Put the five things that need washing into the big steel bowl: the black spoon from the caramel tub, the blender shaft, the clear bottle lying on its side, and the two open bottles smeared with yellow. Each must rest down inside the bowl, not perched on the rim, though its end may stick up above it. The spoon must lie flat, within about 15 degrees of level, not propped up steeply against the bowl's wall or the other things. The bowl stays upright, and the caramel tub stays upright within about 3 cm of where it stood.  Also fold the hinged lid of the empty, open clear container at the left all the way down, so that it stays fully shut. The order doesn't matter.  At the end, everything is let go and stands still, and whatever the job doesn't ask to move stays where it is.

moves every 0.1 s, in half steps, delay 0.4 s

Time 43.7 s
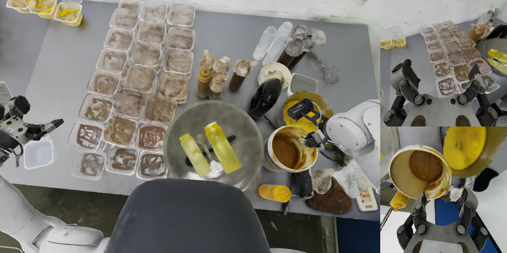C575 R609667285514598510582483554083e619596203 L396639304547530583587499451121e388678204

R620560497511496505500
R608580496509494505500
R602592497509494505500
R576588495505496506500
R552576495502498504500
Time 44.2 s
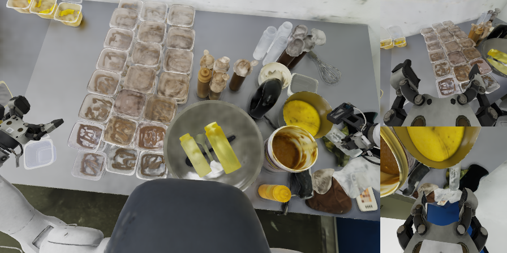C575 R641675286511597519580480557083e624609196 L396639304547530583587499451121e388678204

R524542498
R510516495
hold
hold
hold
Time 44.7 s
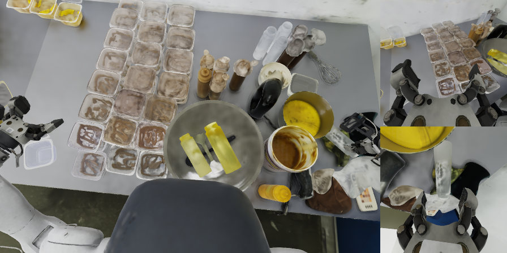C575 R661693286507596526577478559083e626618198 L396639304547530583587499451121e388678204

hold
R500516504
R501530508502500502500
R501552510
R503562514
R503568512
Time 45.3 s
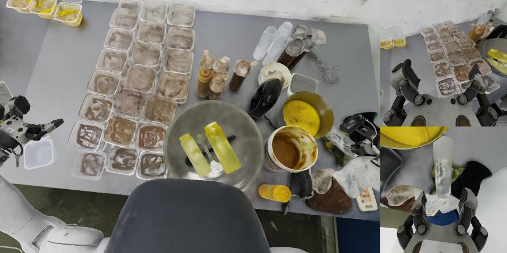C575 R661694286507596526577478560083e626618199 L396639304547530583587499451121e388678204

R505566510
R505554506
R504540504
R502522504
R502508502
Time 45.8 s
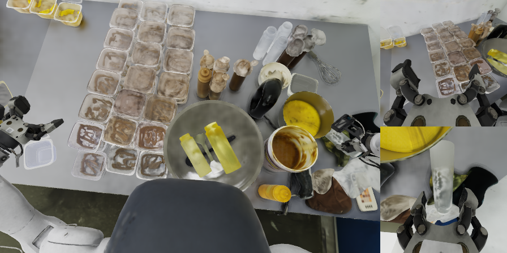C575 R661707290506596528578478559083e625617206 L396639304547530583587499451121e388678204

hold
hold
hold
hold
R500500500502500502460
